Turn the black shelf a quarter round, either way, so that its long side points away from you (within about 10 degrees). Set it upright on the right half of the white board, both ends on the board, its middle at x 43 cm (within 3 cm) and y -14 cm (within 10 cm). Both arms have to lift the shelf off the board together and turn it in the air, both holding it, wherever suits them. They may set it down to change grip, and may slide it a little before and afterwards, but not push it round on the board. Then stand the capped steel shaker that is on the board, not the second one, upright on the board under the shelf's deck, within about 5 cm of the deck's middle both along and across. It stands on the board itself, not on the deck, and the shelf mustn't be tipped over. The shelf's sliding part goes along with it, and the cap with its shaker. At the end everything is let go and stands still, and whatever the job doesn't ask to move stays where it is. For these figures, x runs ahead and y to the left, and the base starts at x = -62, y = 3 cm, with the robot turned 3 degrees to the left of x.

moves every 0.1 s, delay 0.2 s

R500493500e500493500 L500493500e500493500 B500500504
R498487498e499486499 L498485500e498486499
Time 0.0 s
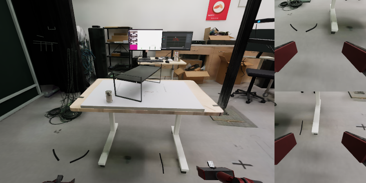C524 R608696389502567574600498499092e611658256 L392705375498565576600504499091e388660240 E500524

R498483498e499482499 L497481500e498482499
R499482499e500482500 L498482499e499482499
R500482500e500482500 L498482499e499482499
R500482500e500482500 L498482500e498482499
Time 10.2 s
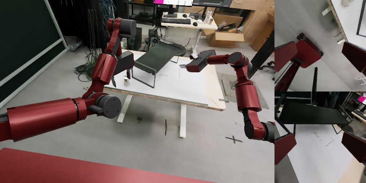C548 R578625429457556571574476563092e611610302 L478628384504600495576500565091e463589319 E508548

B515489506
B515488506
B515488506
B516488506
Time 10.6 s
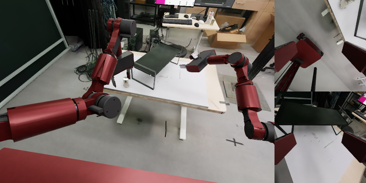C548 R578625429457556571574476563092e611610302 L478628384504600495576500565091e463589319 E508548

B516488507
B516488507
B516488507
B515488506
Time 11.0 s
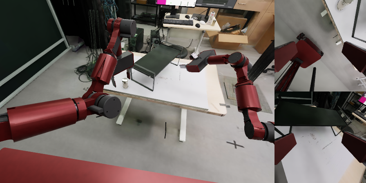C548 R578625429457556571574476563092e611610302 L478628384504600495576500565091e463589319 E508548

B515488506
B515488506
B516488506
B516488507
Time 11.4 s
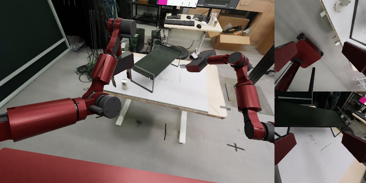C548 R578625429457556571574476563092e611610302 L478628384504600495576500565091e463589319 E508548

B516488507
B516488506
B515489506
B515489506
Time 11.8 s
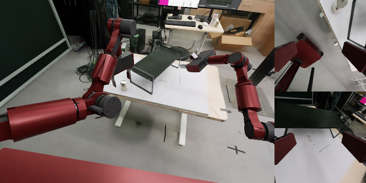C548 R578625429457556571574476563092e611610302 L478628384504600495576500565091e463589319 E508548

B515489506
B516488507
B516488507
B516488507
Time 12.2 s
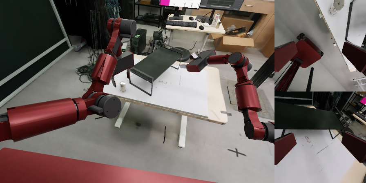C548 R578625429457556571574476563092e611610302 L478628384504600495576500565091e463589319 E508548

B516488506
B516488506
B515488506
B515488506
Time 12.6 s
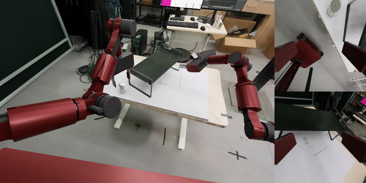C548 R578625429457556571574476563092e611610302 L478628384504600495576500565091e463589319 E508548

B515488507
B516488507
B516488506
B516488506
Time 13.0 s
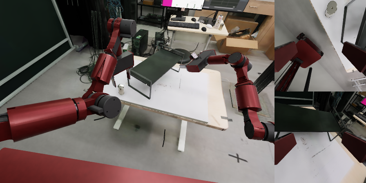C548 R578625429457556571574476563092e611610302 L478628384504600495576500565091e463589319 E508548

B516488506
B515488507
B515488507
B515488506
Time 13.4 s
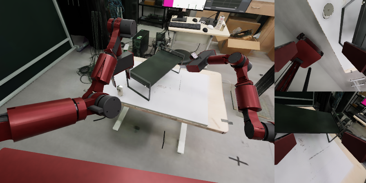C548 R578625429457556571574476563092e611610302 L478628384504600495576500565091e463589319 E508548

B515489506
B516489506
B516488506
B516488506
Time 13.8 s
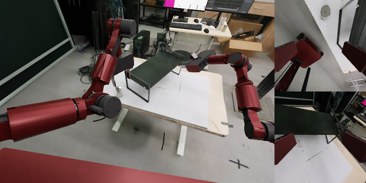C548 R578625429457556571574476563092e611610302 L478628384504600495576500565091e463589319 E508548

B516488507
B516488507
B515488507
B515488507
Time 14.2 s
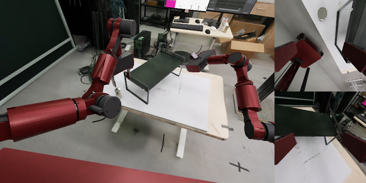C548 R578625429457556571574476563092e611610302 L478628384504600495576500565091e463589319 E508548

B515488506
B515488506
B516488506
B516488506
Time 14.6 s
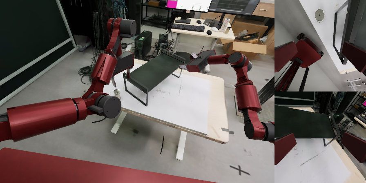C548 R578625429457556571574476563092e611610302 L478628384504600495576500565091e463589319 E508548

B516488506
B516488507
B515488507
B515488506
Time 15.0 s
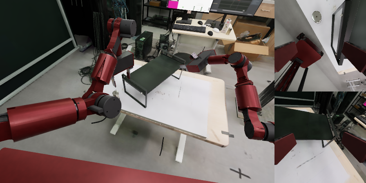C548 R578625429457556571574476563092e611610302 L478628384504600495576500565091e463589319 E508548

B515488506
B515489506
B516489506
B516488507
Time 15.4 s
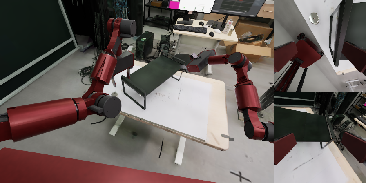C548 R578625429457556571574476563092e611610302 L478628384504600495576500565091e463589319 E508548

B516488507
B515488506
B515488507
B515488506
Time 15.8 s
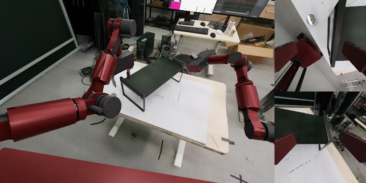C548 R578625429457556571574476563092e611610302 L478628384504600495576500565091e463589319 E508548

B515488506
B516488506
B516488506
B516488507
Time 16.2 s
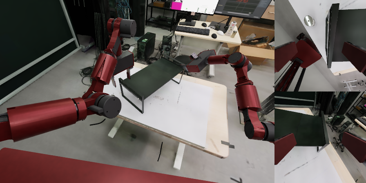C548 R578625429457556571574476563092e611610302 L478628384504600495576500565091e463589319 E508548

B515488507
B515488507
B515488506
B515488506
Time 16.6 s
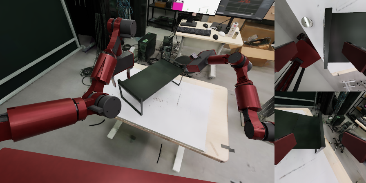C548 R578625429457556571574476563092e611610302 L478628384504600495576500565091e463589319 E508548

B516488506
B516488506
B512491505
B507494503
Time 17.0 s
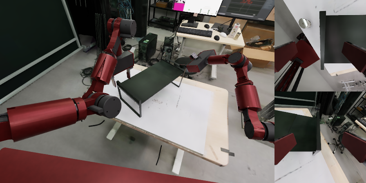C548 R578625429457556571574476563092e611610302 L478628384504600495576500565091e463589319 E508548

hold
hold
hold
hold
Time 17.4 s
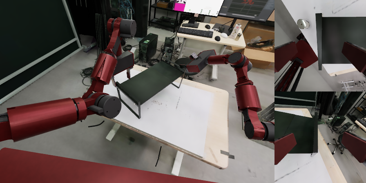C548 R578625429457556571574476563092e610610302 L478628384504600495576500565091e463589319 E508548

R498500501 L499499501
R497500502 L498500503501500501500
R496500504 L495500505502500502500
R494499506501500500500 L492499507503500503500
R494500506 L492500507503500503500
R495501505 L494501506503500502500
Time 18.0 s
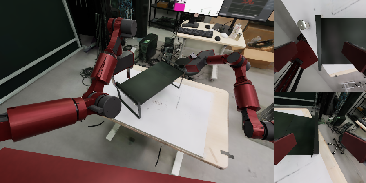C548 R576626430457556571574476563092e609609303 L477627386502600497576500564091e463589319 E508548

R496505504501500500460 L496505505502499501460
R497509504501500500460e490501500 L496509504500499501460
R498516503500500500481e489502499 L497515503500500501481
R497520502499500501493 L498520502500500500493
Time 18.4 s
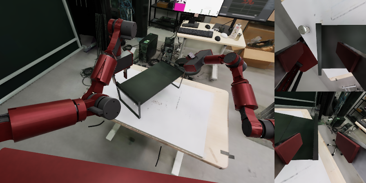C548 R575627432458555572574475563061e608608304 L475629388500600500576500565061e462590319 E508548

R498522501 L499522501
R499522500 L499523500
R500516500 L499517500
R500510500 L499510500
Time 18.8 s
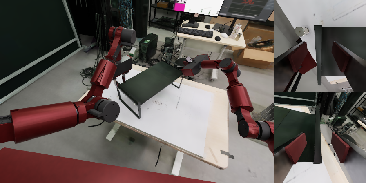C548 R574637433457556571574476563049e605610303 L474639389500600500576500565049e461594318 E508548

R500504500 L500505500
hold
hold
hold
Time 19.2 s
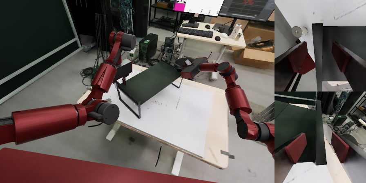C548 R574640433457556571574476563049e605611302 L474641389500600500576500565049e460596317 E508548

R500499500500500499460 L499499500500500500460
R500499500500500500460 L500499500500500500460
R500500500500500500476 L500499500500500500476
R499500500500500500485 L500499500501501500485
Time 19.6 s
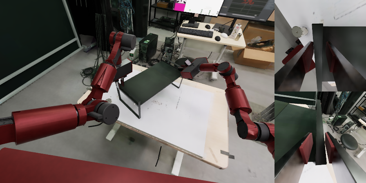C548 R575640433458556572574475563015e605611302 L473641389499600500575501566015e460596317 E508548

R499499500500500500486 L500500500500501500486
R500499500500501500486 L500500500500501500486
R500495500 L500494501
R499490500 L500490501
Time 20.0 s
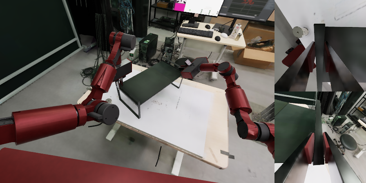C548 R575640433458556572573475563015e605611302 L473641389499600500575501566015e460597317 E508548

R500482496 L499483500
R502474494500502500490 L499474502500502500490
R505478485501506500490 L497478506500506500490
R507486474501510500490 L495486508500510500490
